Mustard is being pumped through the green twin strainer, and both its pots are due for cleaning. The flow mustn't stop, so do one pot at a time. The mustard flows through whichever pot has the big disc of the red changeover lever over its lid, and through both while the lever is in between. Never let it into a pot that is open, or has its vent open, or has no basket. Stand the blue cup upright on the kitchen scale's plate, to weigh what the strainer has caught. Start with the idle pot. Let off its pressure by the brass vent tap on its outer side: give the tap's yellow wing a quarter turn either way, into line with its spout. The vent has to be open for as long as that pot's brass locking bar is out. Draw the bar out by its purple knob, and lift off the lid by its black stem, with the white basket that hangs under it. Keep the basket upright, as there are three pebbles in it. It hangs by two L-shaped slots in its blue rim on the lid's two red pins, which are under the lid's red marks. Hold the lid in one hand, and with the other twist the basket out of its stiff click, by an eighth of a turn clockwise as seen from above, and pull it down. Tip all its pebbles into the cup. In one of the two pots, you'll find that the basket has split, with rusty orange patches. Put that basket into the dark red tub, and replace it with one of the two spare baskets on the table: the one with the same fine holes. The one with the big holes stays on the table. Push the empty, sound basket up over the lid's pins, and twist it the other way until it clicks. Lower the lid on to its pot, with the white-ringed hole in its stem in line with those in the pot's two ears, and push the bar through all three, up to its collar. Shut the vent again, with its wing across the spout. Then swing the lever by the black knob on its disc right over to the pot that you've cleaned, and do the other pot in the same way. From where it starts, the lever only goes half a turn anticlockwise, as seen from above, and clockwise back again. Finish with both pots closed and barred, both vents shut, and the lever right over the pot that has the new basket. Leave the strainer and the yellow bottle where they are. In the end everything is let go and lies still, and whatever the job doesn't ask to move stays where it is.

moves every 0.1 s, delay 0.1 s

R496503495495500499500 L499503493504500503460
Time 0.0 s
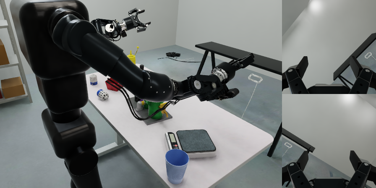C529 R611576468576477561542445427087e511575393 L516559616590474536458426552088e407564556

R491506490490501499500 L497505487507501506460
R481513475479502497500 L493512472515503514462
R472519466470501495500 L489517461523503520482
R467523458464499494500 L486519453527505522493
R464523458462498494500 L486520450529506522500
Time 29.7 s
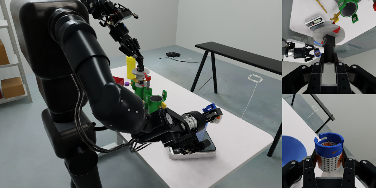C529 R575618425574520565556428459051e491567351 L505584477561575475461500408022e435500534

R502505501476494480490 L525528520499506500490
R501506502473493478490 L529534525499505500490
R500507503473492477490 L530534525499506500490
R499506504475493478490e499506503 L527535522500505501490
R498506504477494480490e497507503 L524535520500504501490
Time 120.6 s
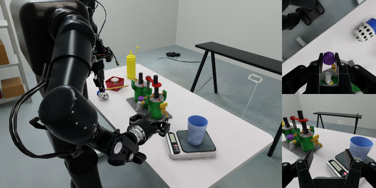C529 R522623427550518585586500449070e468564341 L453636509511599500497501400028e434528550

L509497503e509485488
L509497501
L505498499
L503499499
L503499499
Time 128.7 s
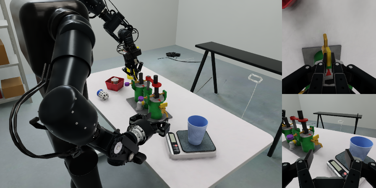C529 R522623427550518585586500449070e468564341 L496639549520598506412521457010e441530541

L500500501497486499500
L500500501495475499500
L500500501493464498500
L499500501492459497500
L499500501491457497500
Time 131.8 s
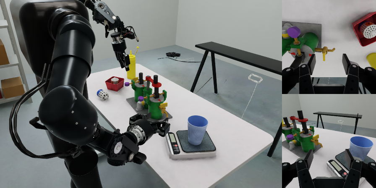C529 R522623427550518585586500449070e468564341 L481622548519598507549496413060e423520556

L503498497
L501499497
L501499498
hold
hold
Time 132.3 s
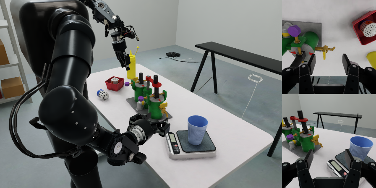C529 R522623427550518585586500449070e468564341 L482622547519598506549496413060e423519556

hold
hold
hold
hold
hold
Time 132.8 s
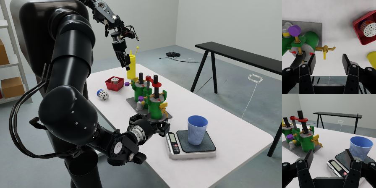C529 R522623427550518585586500449070e468564341 L482622547520598506549496413060e423519556

hold
hold
hold
hold
hold
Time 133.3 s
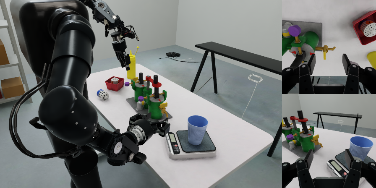C529 R522623427550518585586500449070e468564341 L482622547520598506549496413060e423519556

hold
hold
hold
hold
hold
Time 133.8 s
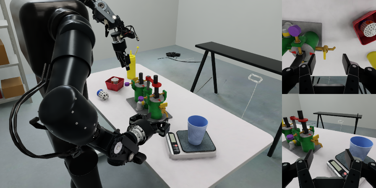C529 R522623427550518585586500449070e468564341 L482622547520598506549496413060e423519556

done
